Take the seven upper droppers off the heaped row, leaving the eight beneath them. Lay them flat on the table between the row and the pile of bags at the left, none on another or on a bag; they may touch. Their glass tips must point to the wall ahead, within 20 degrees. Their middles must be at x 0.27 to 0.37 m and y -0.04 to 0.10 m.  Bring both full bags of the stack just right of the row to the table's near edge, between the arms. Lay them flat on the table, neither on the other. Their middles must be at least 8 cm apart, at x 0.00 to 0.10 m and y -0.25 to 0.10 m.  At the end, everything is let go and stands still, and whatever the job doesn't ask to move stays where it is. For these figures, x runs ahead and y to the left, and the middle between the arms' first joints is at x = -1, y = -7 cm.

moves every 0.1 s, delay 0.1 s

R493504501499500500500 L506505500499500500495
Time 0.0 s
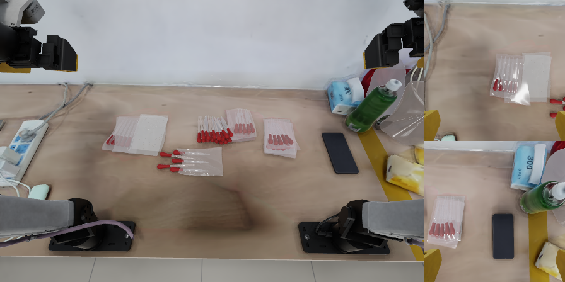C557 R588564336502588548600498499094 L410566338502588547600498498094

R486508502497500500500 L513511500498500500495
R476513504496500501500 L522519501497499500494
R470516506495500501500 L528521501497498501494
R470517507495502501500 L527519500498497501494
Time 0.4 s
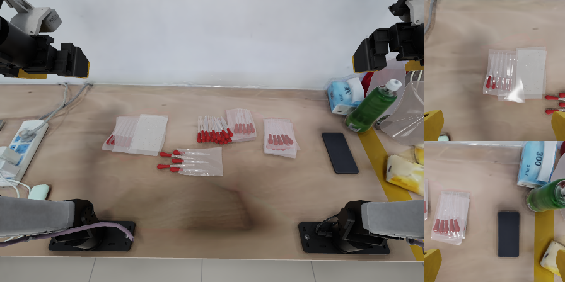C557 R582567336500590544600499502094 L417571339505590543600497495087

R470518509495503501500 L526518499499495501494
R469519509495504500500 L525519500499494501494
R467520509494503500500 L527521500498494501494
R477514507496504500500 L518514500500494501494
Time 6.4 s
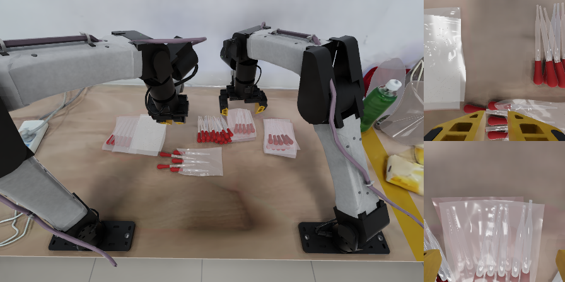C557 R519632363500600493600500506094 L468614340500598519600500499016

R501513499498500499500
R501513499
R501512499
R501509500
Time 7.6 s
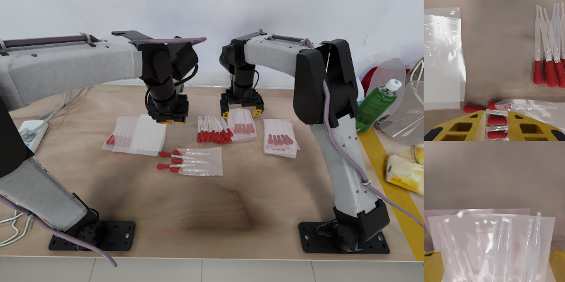C557 R519637363501600491600499506081 L468614340500598519600500499016

R502500499500500499488
R502500499500500499488
R502500499500500499488
R502500499500500499488
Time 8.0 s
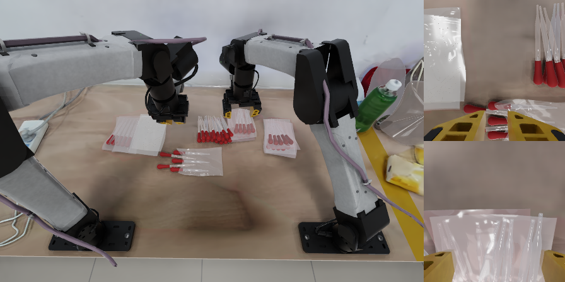C557 R519637363501600491600499506067 L468614340500598519600500499016

R501500499500500500488
R501500499500500500494
R501500499499500500494
R501500499499500500494
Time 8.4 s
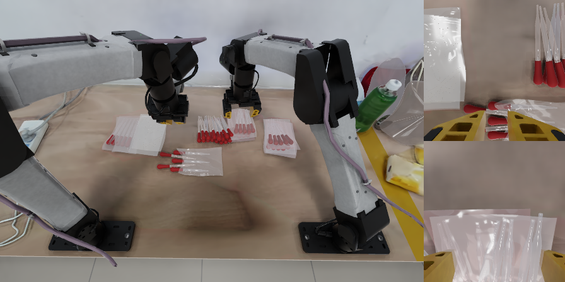C557 R519637363501600491600499506067 L468614340500598519600500499016

R501500499500500500504
hold
hold
hold
hold
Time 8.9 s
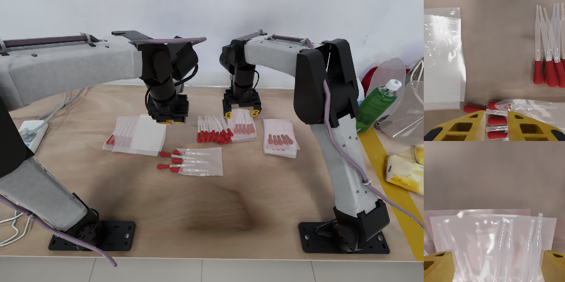C557 R519637363501600491600499506067 L468614340500598519600500499016

R502498499
R503495499
R503490500501501500500
R503484501
R502476501503501502500
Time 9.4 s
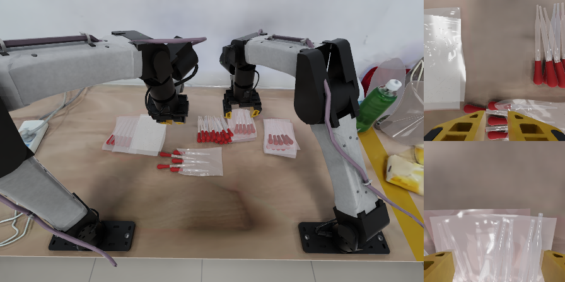C557 R519637363501600491600499506067 L468614340500598519600500499016

R501468502505500503500
R498455500507500504500
R497443498509500505500
R496441498510500505500
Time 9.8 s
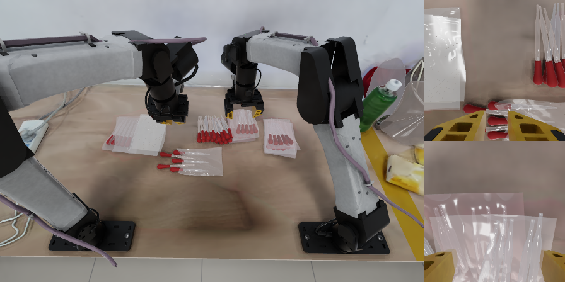C557 R520633360502599489600499506067 L468614340500598519600500499016

R497448488510501505500
R497459475509502505500
R496465466508502504500
R494472465508502504500
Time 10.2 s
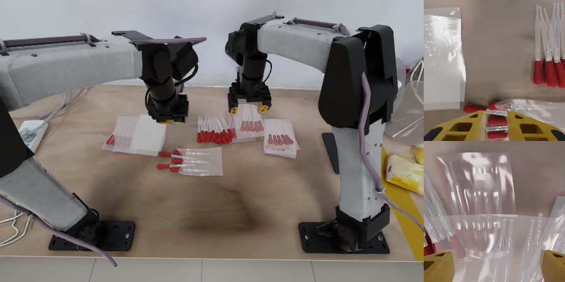C557 R522622353500600494600500506067 L468614340500598519600500499016

R495480465507503504500
R497487464506503503500
R497488477505503502500
R496488477505503503500 L504501500498499499513
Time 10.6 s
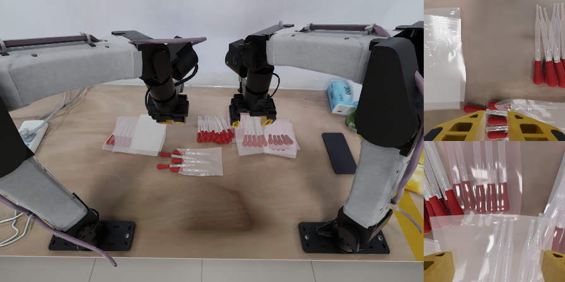C557 R522620339499600495600501505067 L468614340500598519600500499016

R496490475506503503500 L508503500497498498513
R497491466505503502500 L511505498496498497506
R494488478505503503500 L508504496495498497500
R495488479506503503500 L515505495493497495500
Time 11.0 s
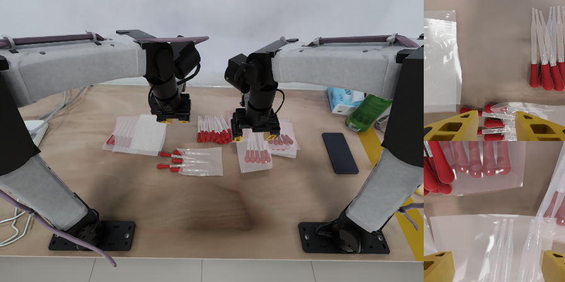C557 R523621327500600495600500505067 L470614341501598518600499499029

R496490475506503503500 L522507494491495493500
R497491466505503502500 L527510492488494491500
R495490479505503503500 L520509491489495493500
R495491480506504503500 L522508490489495492500
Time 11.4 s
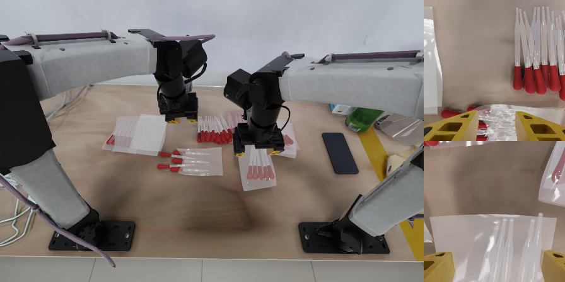C557 R524622315501600495600500504067 L476616342506599513600494502029

R495492475506504503500 L525508491488494491500
R496492466505504503500 L529510490486494491500
R495490479505504504500 L522509489488495493500
R495493480505505504500 L524509489487494492500
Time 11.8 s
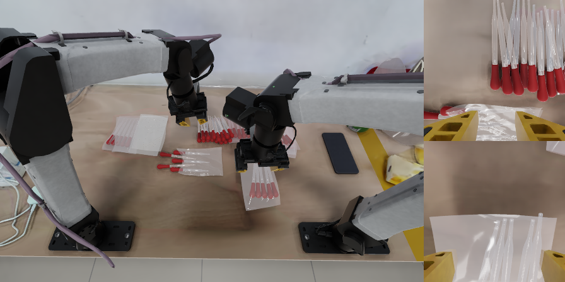C557 R525622304501600496600499503067 L483619342513599504599487507029

R495496475505505503500 L528507490487494491500
R495497468504504503500 L531509490485494490500
R494505475505505503500 L530512487485494490500
R493512484504505503500 L528511486486494491500
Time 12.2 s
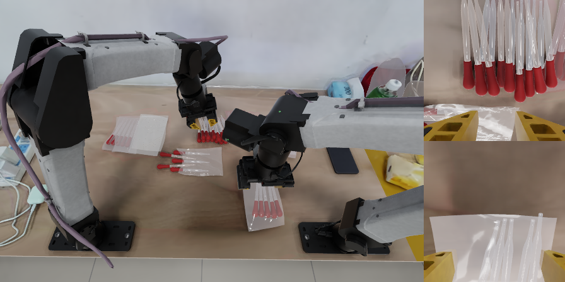C557 R525624293501600497600499503067 L491622342521598495597480513029

R495512491504504502500 L523508488488495493500
R495511498503504502500 L520507489492496494500
R494510503503503502500 L516507490494497496500
R494510505503502502500 L512507489495498498500
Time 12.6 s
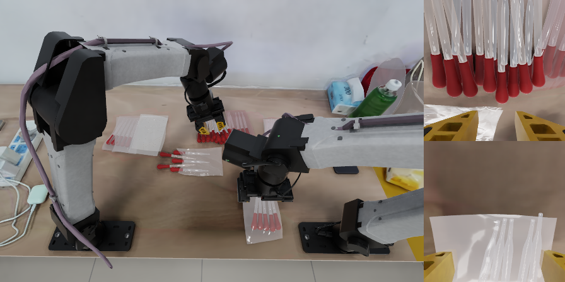C557 R526630288501600497600499500067 L497625340527596488595475518029

R494508505 L508508489495498499500
R495507504 L505506491496498499500
R494505505 L503505492496498499500
R494505505502500500500 L501505492496498500500
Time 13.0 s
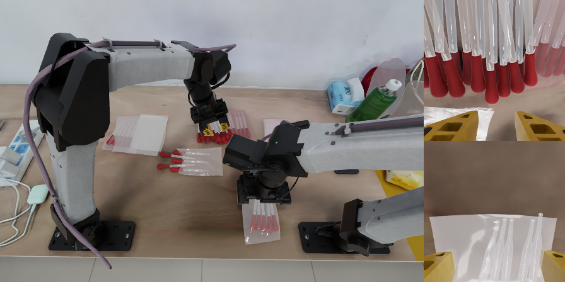C557 R526634288500600498600500499067 L500626339528595488595474519029

R494505505 L501505491496499500500
R494505505 L500505491496499500500
R494505505 L500505491496499500500
R494502505 L500505492496499500500
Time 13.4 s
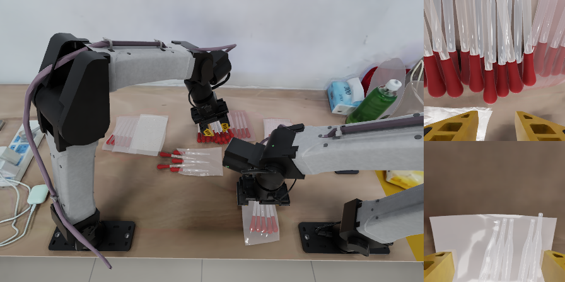C557 R526637288501600497600499499067 L500626339529595488594474520029

R494499505 L499505494497499501500
R493497505 L499503496
R493497505 L498503497
R493497506 L498502498
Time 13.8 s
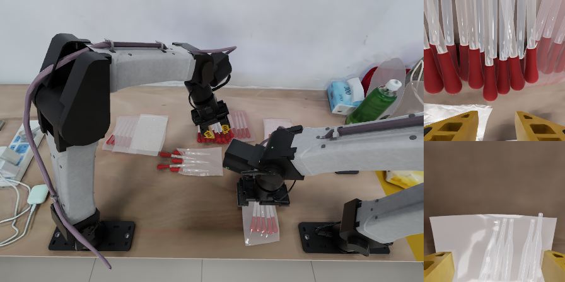C557 R526638288501600497600499499067 L500627338529595486594474521029

R493497506 L499501499
R493497505
R493497504
R493496504
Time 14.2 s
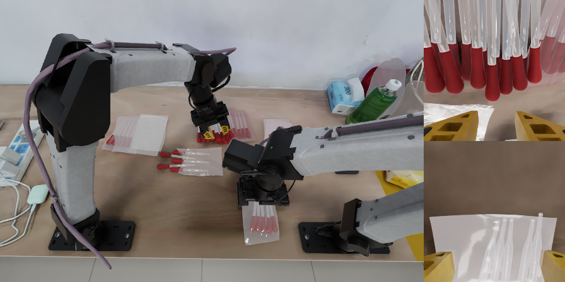C557 R526638288502600498600498499067 L500627337529595485594475522029

R493496503
R494496503
R496498502
R498499501
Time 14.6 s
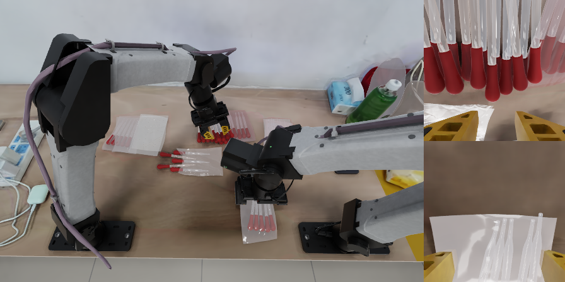C557 R525637289500600499600500499067 L500627337529595485594475522029

hold
hold
hold
R500500500500500499527 L500500501502499498500
R500500500500500499527 L501501501505498496500
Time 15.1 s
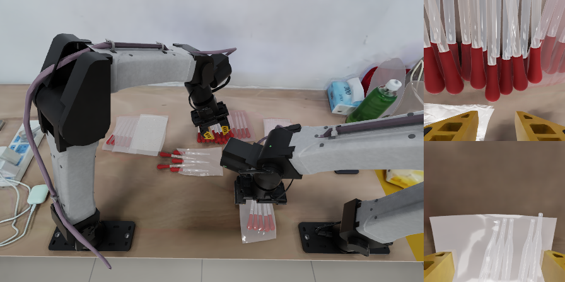C557 R524637289500600499600500499073 L500627337529595485594475522029

R501500499500500499514 L500501499507497494500
R502500499 L500493498509497492500
R500497500501500501500 L501484500511496491500
R499493501501500503500 L502480502512495490500
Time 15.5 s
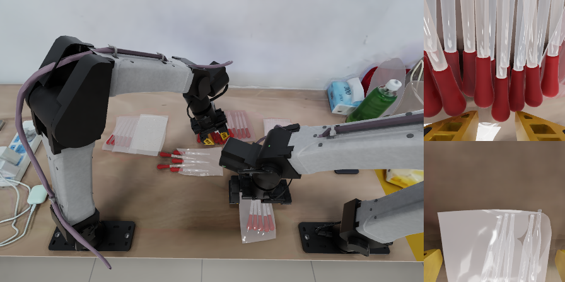C557 R524637289500600500600500499093 L500633336533594490593470522029

R495484503504500508500 L501483502511495491500
R491474505506500513500 L500486501511495492500
R494463505505500511500 L499488501511495492500
R500459504503500506500 L499487501511495492500
